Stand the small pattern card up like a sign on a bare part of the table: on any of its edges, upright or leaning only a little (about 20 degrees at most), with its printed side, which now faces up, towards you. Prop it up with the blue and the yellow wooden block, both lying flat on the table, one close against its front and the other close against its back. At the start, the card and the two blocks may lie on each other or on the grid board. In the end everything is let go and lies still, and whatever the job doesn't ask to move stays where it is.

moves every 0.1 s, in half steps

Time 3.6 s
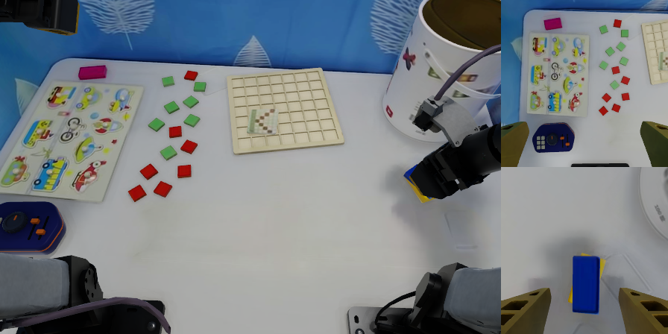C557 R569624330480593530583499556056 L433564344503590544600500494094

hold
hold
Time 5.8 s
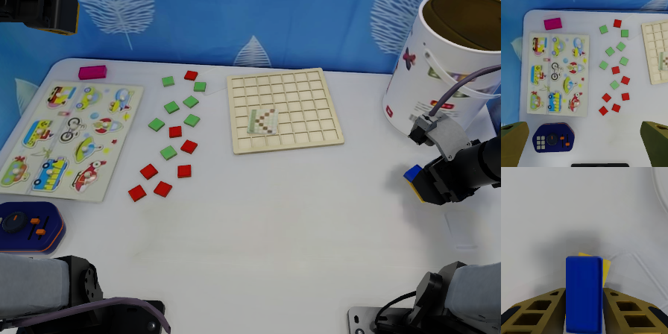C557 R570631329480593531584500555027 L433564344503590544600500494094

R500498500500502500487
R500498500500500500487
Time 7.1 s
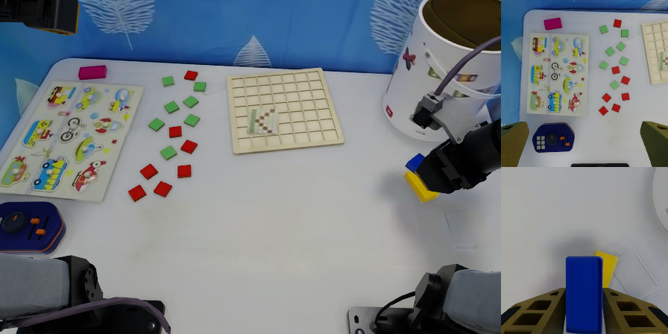C557 R565619327477594526580503560027 L433564344503590544600500494094

R423470518511456496490
R430482514508462498490
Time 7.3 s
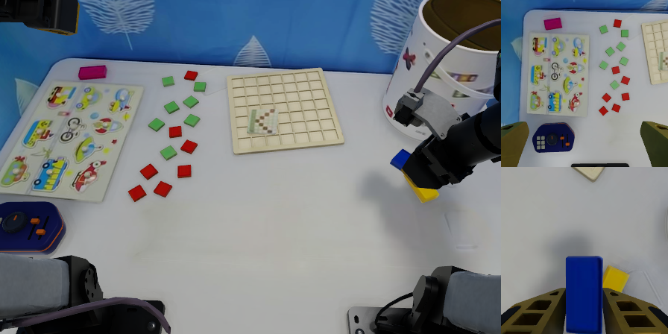C557 R560618328475593525574502567027 L433564344503590544600500494094

R427490505506464499490
R421496503504462500490
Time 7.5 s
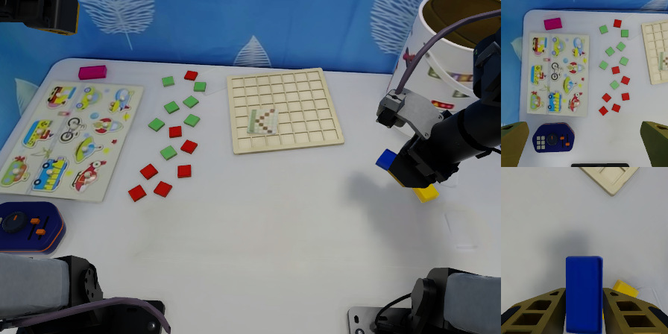C557 R553617328472593523565501576027 L433564344503590544600500494094

R425498501504466500490
R424502500502466499490
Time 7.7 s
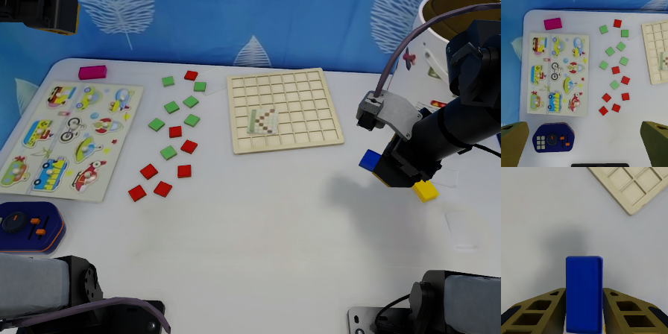C557 R546617329470593521556500583027 L433564344503590544600500494094

R418506498502466499490
R427508498500470500490
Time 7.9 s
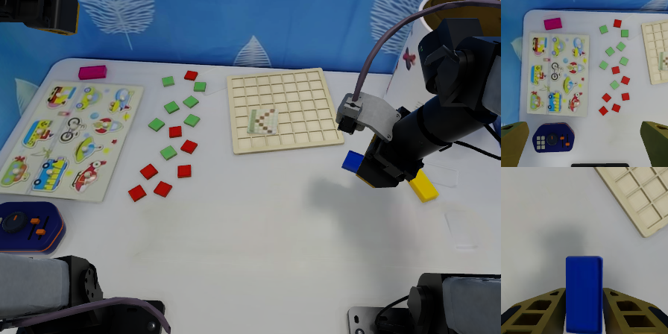C557 R539617329467593519547499588027 L433564344503590544600500494094

R427512498497470499490
R423514498497468499490
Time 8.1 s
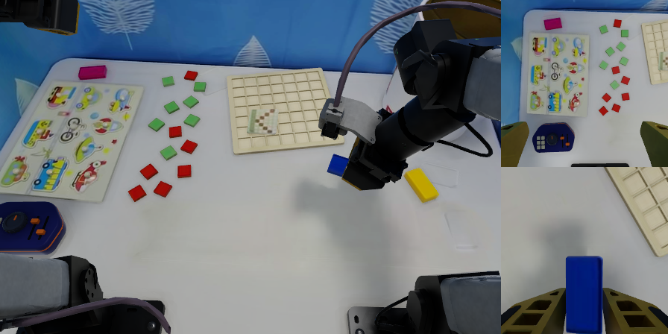C557 R533619328466593515539500592027 L433564344503590544600500494094

R428510502499470498490
R427504505502470499490
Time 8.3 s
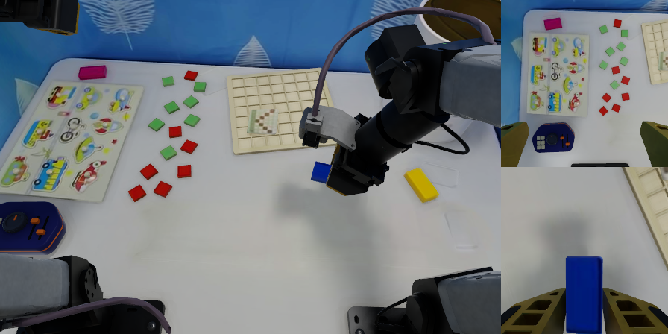C557 R527621326465593509531502595027 L433564344503590544600500494094

R421500510504468500490
R425494517506470499490
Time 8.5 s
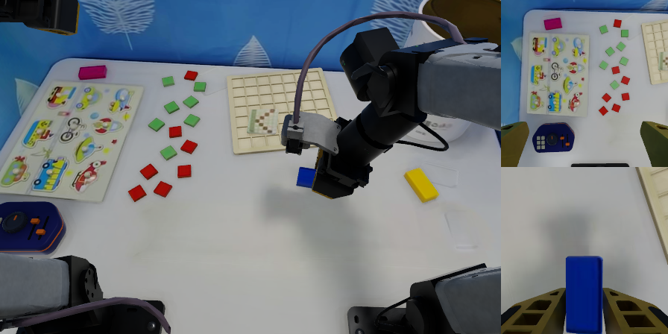C557 R521622326464593506522502598027 L433564344503590544600500494094

R428504518506472499490
R432514518507474501490
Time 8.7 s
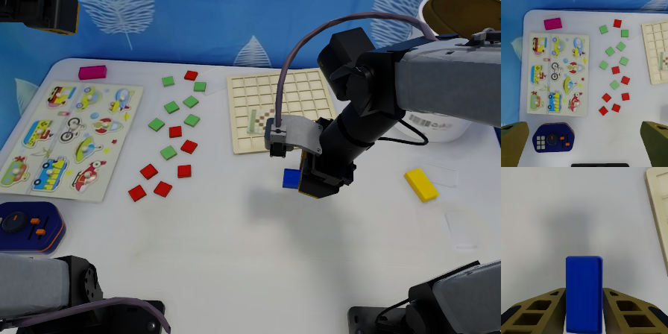C557 R516623326464593503514502599027 L433564344503590544600500494094

R443518514506478499490
R461522513504486500490
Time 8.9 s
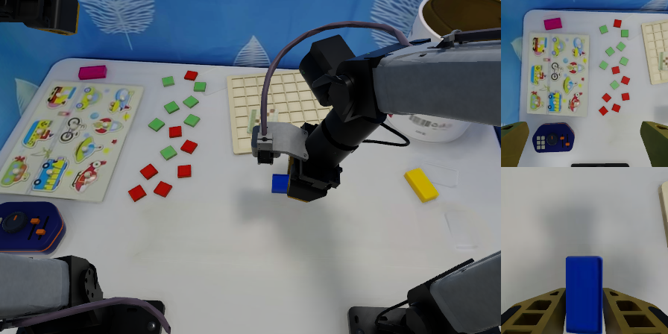C557 R512626326463593501509502600027 L433564344503590544600500494094

R472522516507492501490
R482524513504496500490
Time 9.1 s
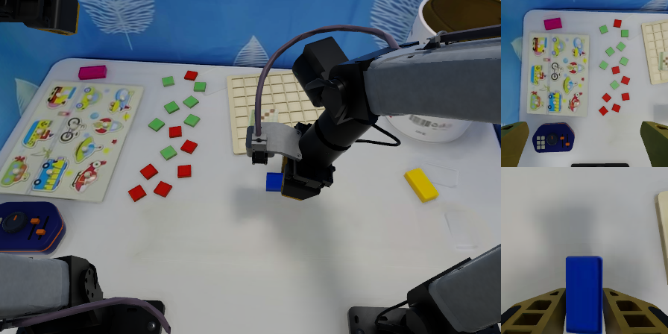C557 R510627328462593503507499600027 L433564344503590544600500494094

R488526502
R493530495
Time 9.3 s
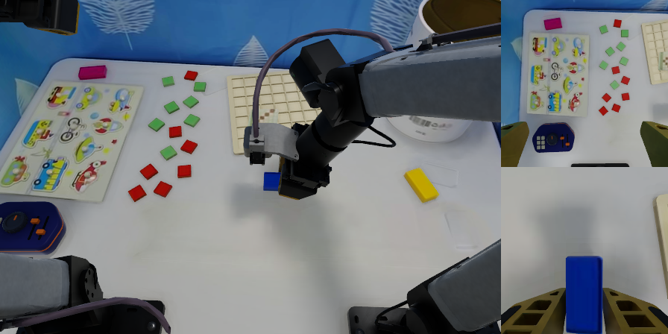C557 R509628329462592504507499600027 L433564344503590544600500494094

R493528492
R494524494
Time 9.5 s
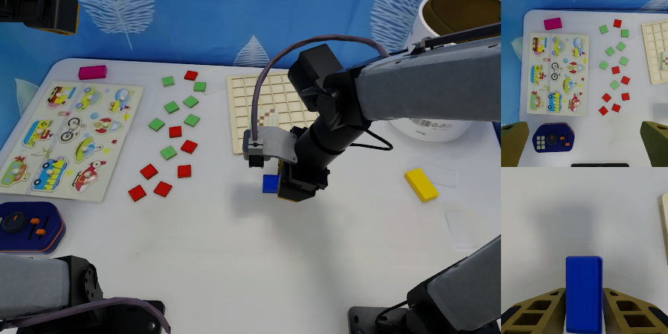C557 R509630329462592503507499600027 L433564344503590544600500494094

R494522494
R495524496
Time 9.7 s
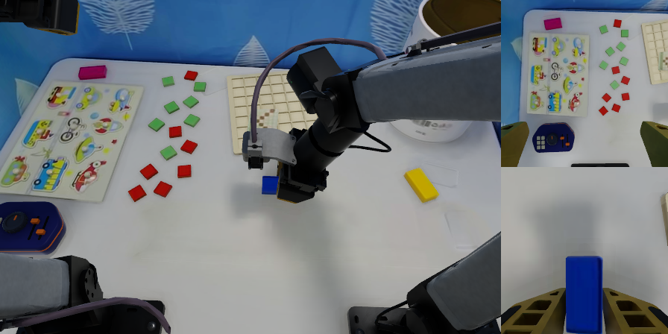C557 R509631329462592503507499600027 L433564344503590544600500494094

R496524493
R499520494
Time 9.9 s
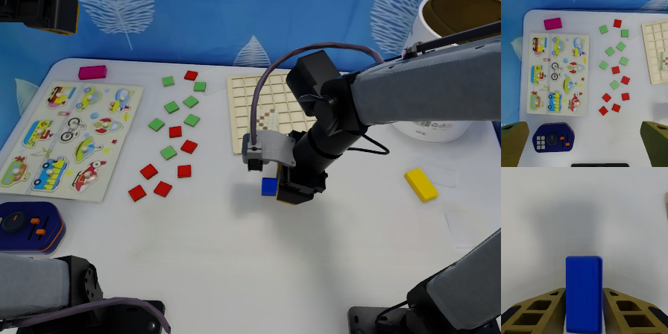C557 R509633329462592503507499600027 L433564344503590544600500494094

R499514494
R497510495
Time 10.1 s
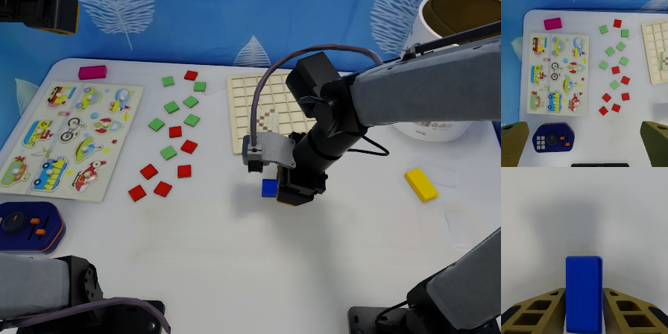C557 R509633328462592503507500600027 L433564344503590544600500494094

R498508497
R498508497
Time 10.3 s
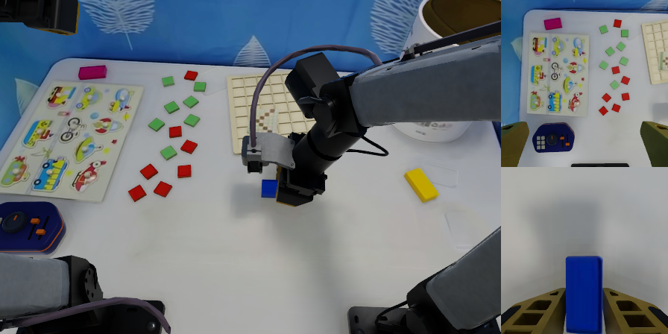C557 R508633328462593503507500600027 L433564344503590544600500494094

R498508497
R499506498
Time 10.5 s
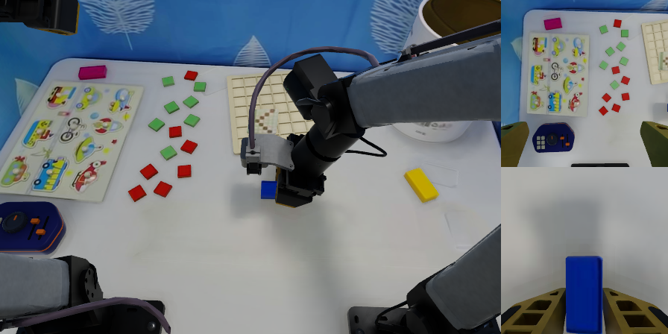C557 R508634328463593502506500600027 L433564344503590544600500494094

hold
hold
